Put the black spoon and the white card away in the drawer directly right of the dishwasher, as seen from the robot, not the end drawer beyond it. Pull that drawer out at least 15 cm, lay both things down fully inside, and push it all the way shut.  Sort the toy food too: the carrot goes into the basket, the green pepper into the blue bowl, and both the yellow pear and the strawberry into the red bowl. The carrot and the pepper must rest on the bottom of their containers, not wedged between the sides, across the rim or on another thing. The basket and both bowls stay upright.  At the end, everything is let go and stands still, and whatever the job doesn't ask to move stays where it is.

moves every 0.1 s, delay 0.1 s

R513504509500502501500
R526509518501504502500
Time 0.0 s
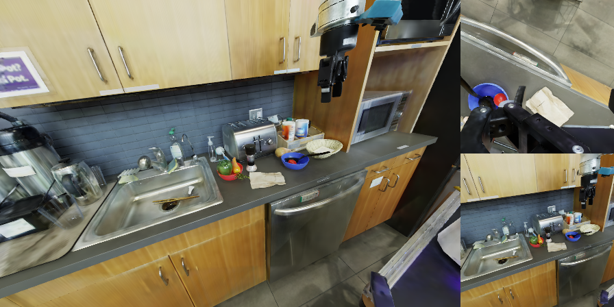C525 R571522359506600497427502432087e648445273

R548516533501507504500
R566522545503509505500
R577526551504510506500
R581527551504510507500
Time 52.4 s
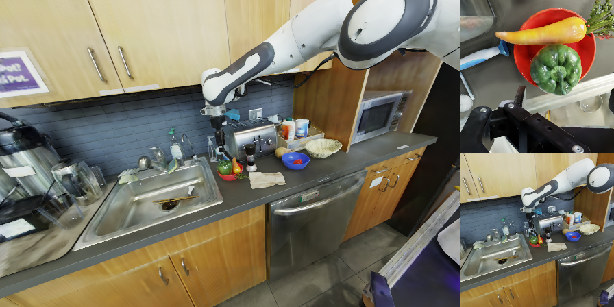C525 R483574416501600499497499400087e578487347

R499499499
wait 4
R502500499
R502500499
R502514500500499500500
R502529500500497500500
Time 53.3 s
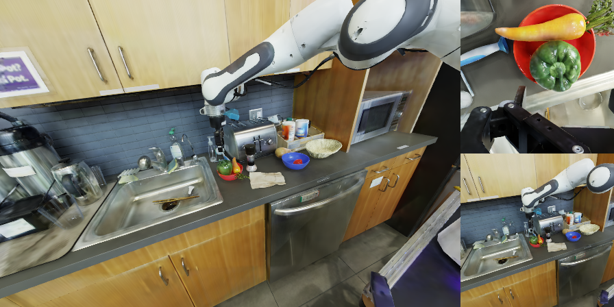C525 R482574416500600500498500400087e578487347

R502543501500495500500
R502553502500494500500
R501547502500495500500
R501537502500496500500
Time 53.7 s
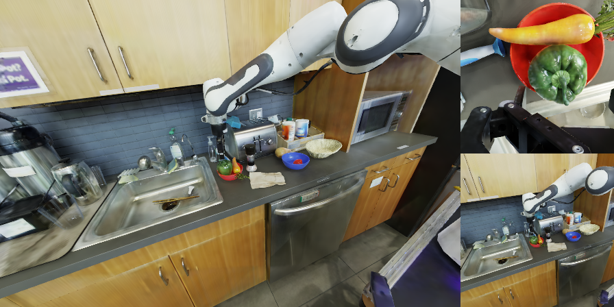C525 R482585416500600500501500400087e577489348

R500526502
R500518502
R500516502
R500517502
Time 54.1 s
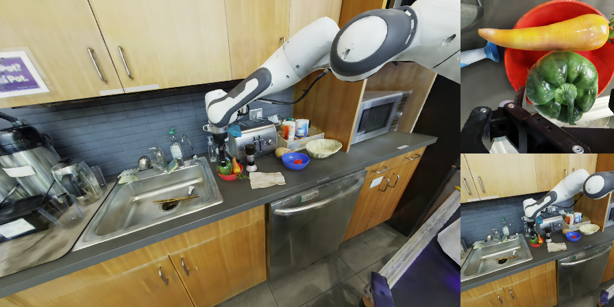C525 R482594415500600499503499400087e576494349

R500518502
R500519502
R500515503
R500509503
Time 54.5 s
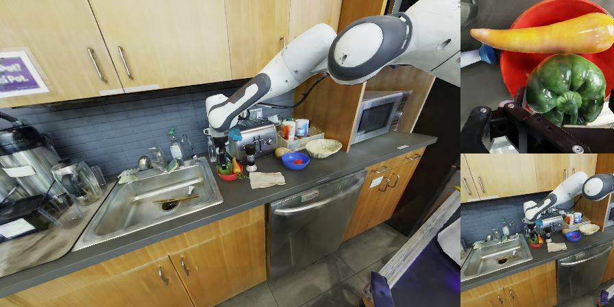C525 R482598415500600499503499400087e576495350

R500504504
R500501504
R500501504
R500501504
R500500503501500500460
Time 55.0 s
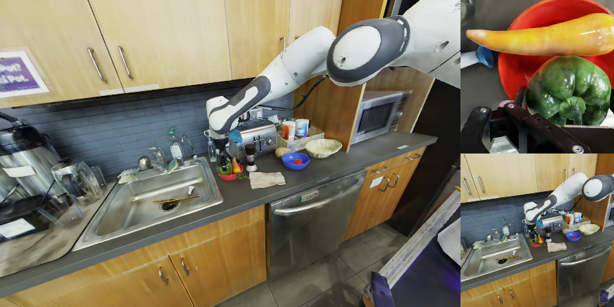C525 R482600415500600499504499400087e576496350

R499499503500500500460
R499499501500500500460
R499501500500500499460
R499501499500500499460
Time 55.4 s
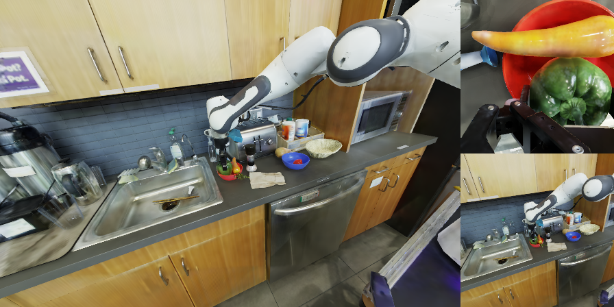C525 R482600416500600500504500400079e576496350

R499501499500500499460
hold
hold
hold
R500484498
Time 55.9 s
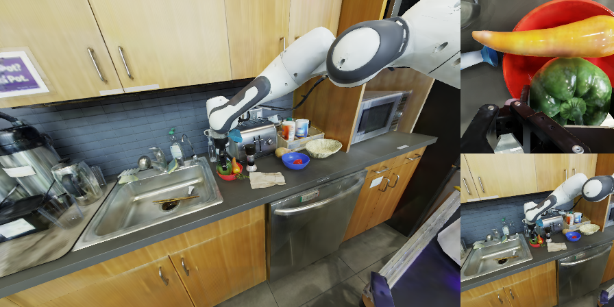C525 R482600416500600500504500400079e575497350

R501469499
R503449494
R506433489
R515431470499504500490
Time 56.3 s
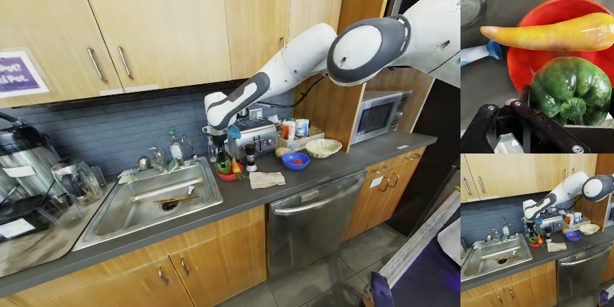C525 R481593417500600501504501400079e576494349

R522435451498508500490
R545449444497515500490
R565460444497521499490
R588469459498527500490
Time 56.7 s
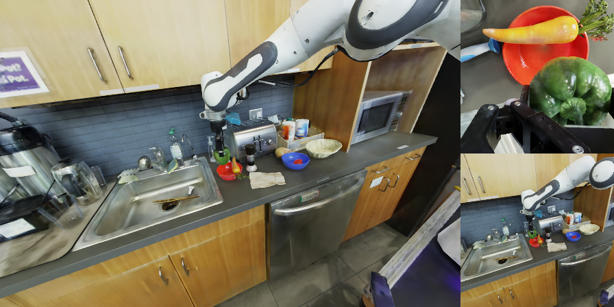C525 R483576410500600501498502400079e581480344

R606475474498531500490
R616482488498532501490
R619486495499532502490
R614494502499531503490
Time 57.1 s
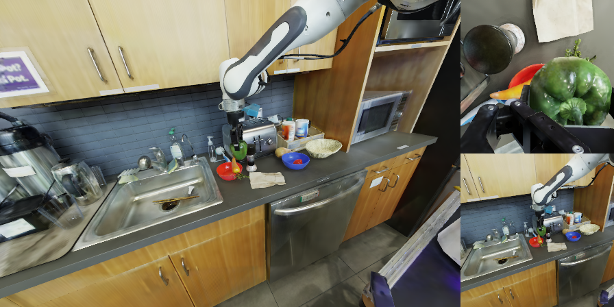C525 R508569407503600500472501404079e594462337

R608500505500529503490
R600508511500531503490
R594513515500534503490
R588518521500536503490
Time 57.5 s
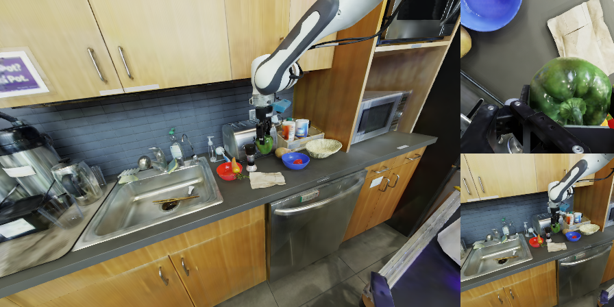C525 R539570415503600500446502416079e606453333

R583520525500536504490
R577522528501534504490
R571522529501532503490
R554520523501526503490
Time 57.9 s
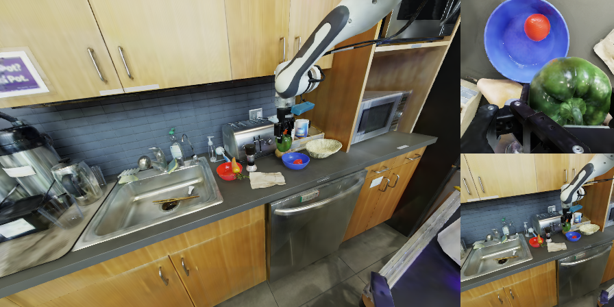C525 R566576426503600500422502438079e612452335

R537518517500520503490
R517512506500513503490
R504507500500509503490
R496502497501506503490
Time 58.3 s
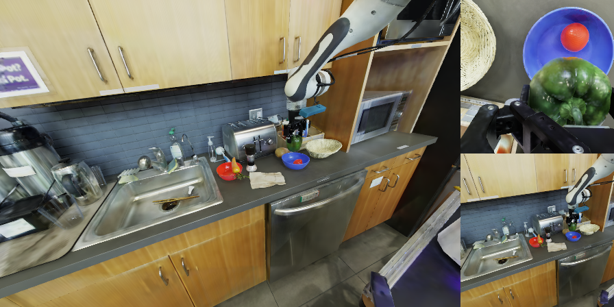C525 R579581432503600499413502452079e614453338

R495500497501505503490
R495500497501504503490
R495500496500504503490
R496500495500503503490
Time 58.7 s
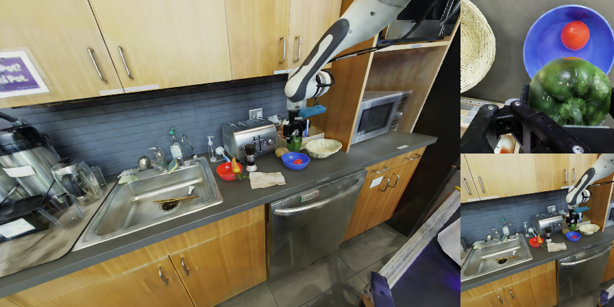C525 R579581433502600500411502454079e614453339

R498500495
R500500496
R502500496
R503498497
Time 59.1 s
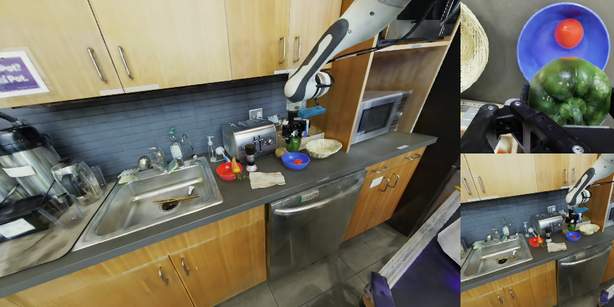C525 R577582432500600500410500456079e614453339

R502497498
R501497498
R500497499
R500498499
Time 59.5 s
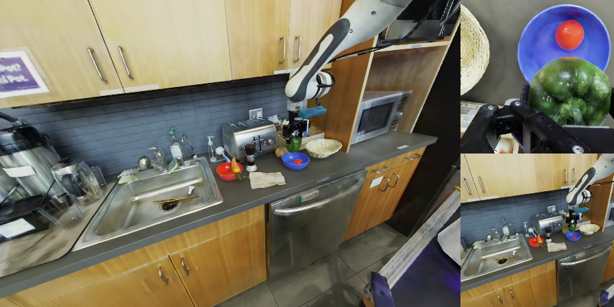C525 R578582432500600500410500456079e615453338

hold
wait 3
R501513501
R502526502
R502535503
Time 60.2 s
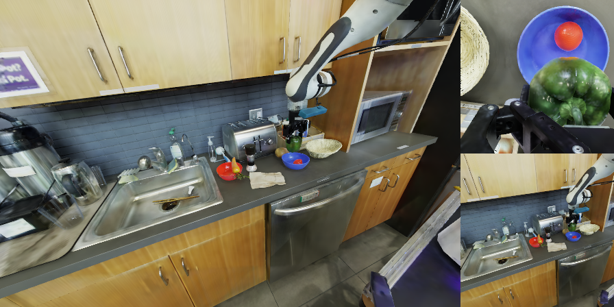C525 R578582431500600500410500456079e615453338

R502540504
R500538505
R499534505
R498529504
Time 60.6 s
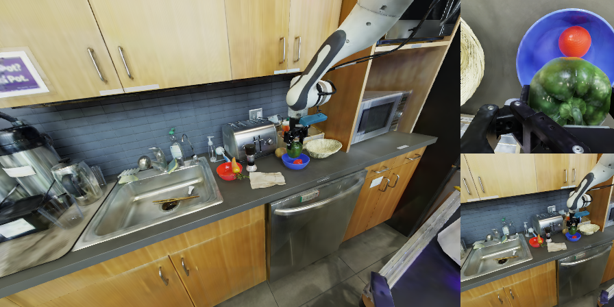C525 R579591431500600500410500457079e613455342

R498526502
R498519502
R499513502
R499508503
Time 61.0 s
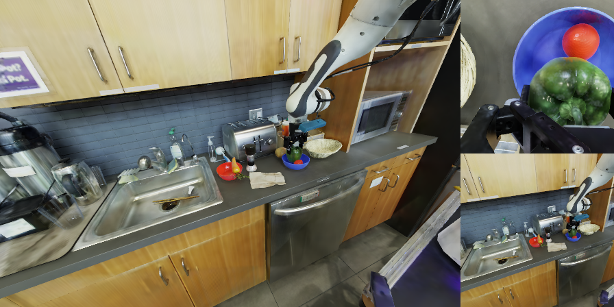C525 R579597430500600500410500457079e612458344

R499506504
R499505504501499500514
R499504504501499500508
R499504503501499500508
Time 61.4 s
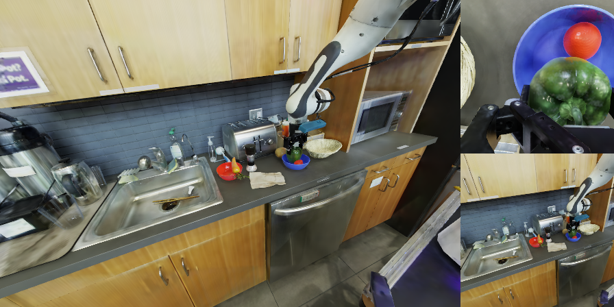C525 R579597430500600500410500457081e612458345

R499503502
R499503502
R499502501
R499501501
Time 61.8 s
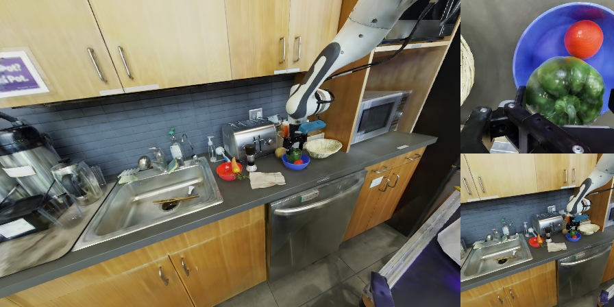C525 R579598431500600501410500456087e612458345

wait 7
R499483501
R499467501
R501458491501507500464
R504453478501513501464
R507463464503522501466
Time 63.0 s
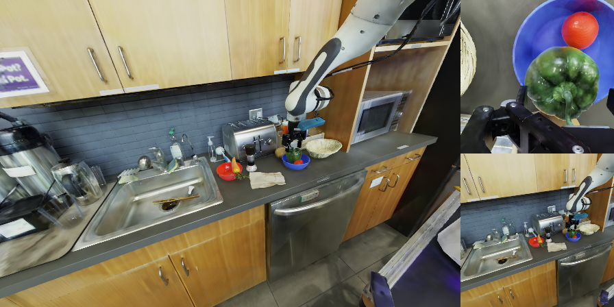C525 R577593432499600503409500458080e612456343

R509475451503527501476
R510487450504526501485
R510493456504523500494
R511495469503516499500
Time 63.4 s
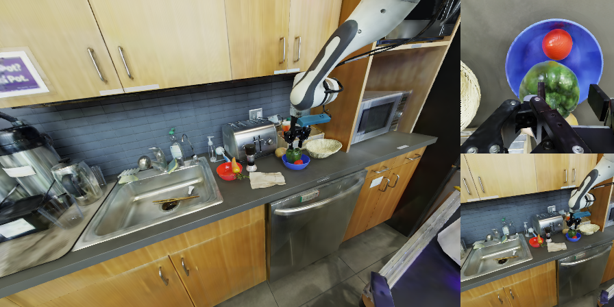C525 R577586423498600506402499479051e615450334

R511494480502510499500
R510494489502506499500
R509494493502504499500
R508494494502503499500
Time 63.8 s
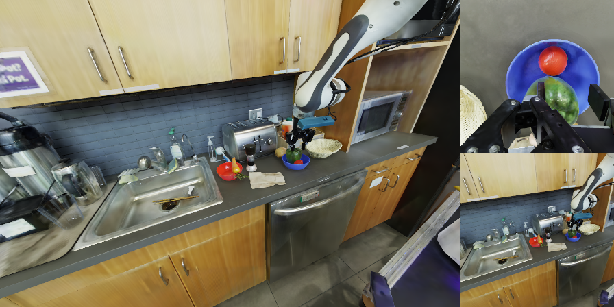C525 R578587419498600507401499488051e616448330

R507494494
R506494494
R504495495
R502497497
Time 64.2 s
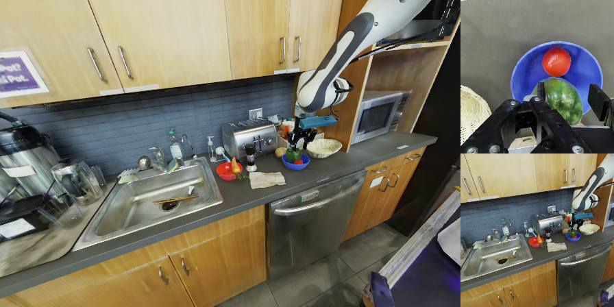C525 R579586417499600508400499490051e617447329

hold
hold
R500502502
R500502502
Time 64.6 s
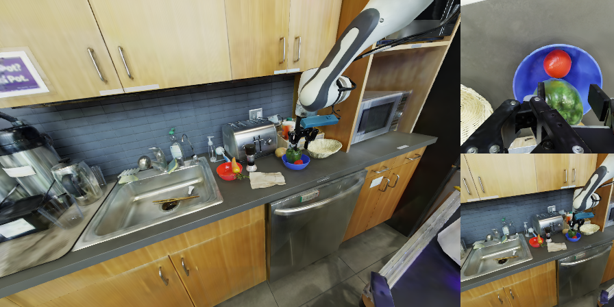C525 R580585417499600509400500491051e618447328

R499502502
R499502502
R499502502
R499502502
R499502502
R499502502
R499516501495499499500
R499529501491499499500
R499535501491499499500
R498536502491499500500
R497533503494500500500
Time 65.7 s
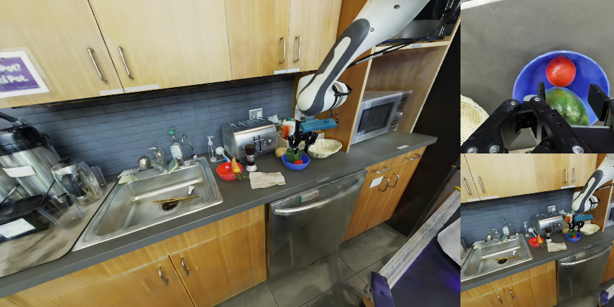C525 R580591416501600505400501490051e615449332

R497529503495500501500
R496527503497500502500
R495526503498500503500
R495525503498499503500
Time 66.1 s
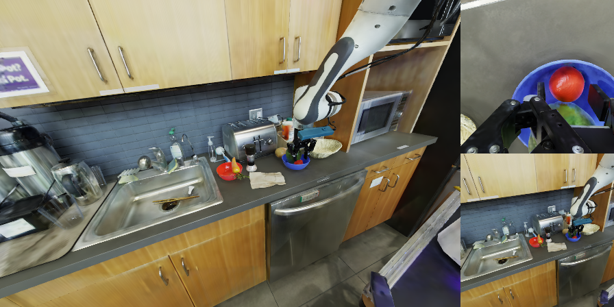C525 R581600416503600501400503491051e611454338

R495524503498499503500
R496517503499500503500
R496510503499500503500
R496504503499500503500
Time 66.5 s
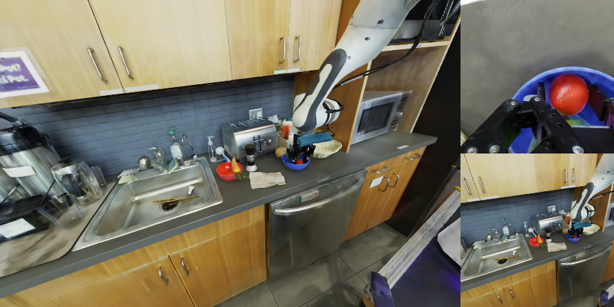C525 R581607416503600501401503490051e609457342

R495500503499500503500
R495498502498500503500
R496499502498500503500
R497499501498500503460
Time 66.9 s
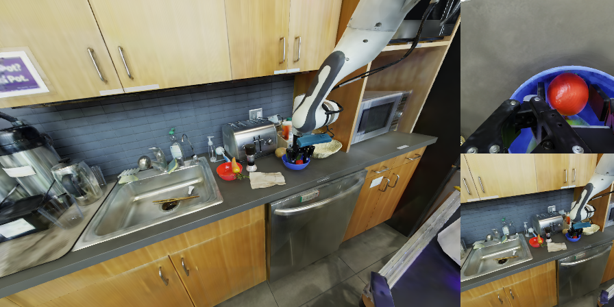C525 R580607417502600501400502490051e609457342

R499499500499500501460
R500499499499500500460
R500499498499500500460
R500500497499500500460
